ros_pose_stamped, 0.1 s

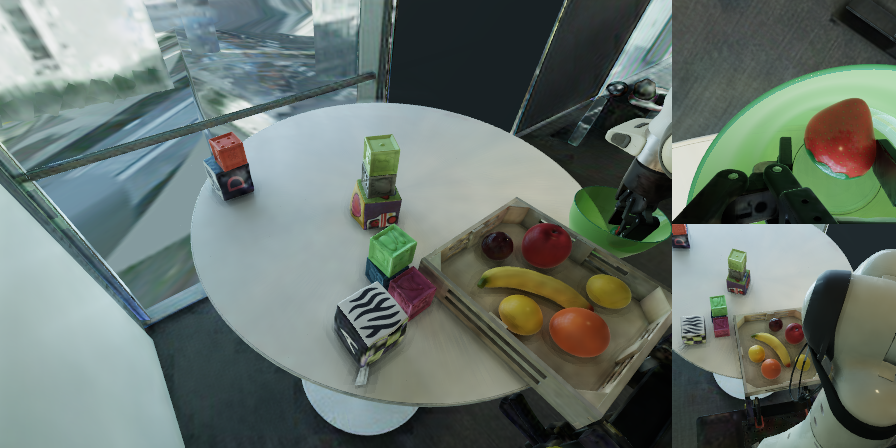R 377 -251 37, -8 -13 -99, -55 83 -6, 52. Camera 324 438 505, 58 -38 -72, -55 -83 -1
pose: {position: {x: 0.3774, y: -0.2512, z: 0.0374}, orientation: {x: 0.287, y: -0.955, z: 0.050, w: 0.058}}
gripper: {position: 0.0516}

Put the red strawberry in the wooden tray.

pose: {position: {x: 0.3780, y: -0.2503, z: 0.0277}, orientation: {x: 0.279, y: -0.958, z: 0.044, w: 0.052}}
gripper: {position: 0.0512}
